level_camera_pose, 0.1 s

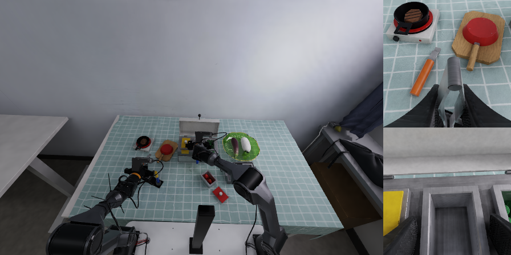R 58 736 581, 5 66 75, 100 0 -6, 70. L -237 743 431, 4 59 80, 100 3 -7, 19. Camera 865, 2 71 70, 100 -2 0
R515684395505566575600500494070 L441686358504559580600503493019

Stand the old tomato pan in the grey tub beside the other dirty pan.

R515684396504565575600500495071 L441686357504559580600503493012
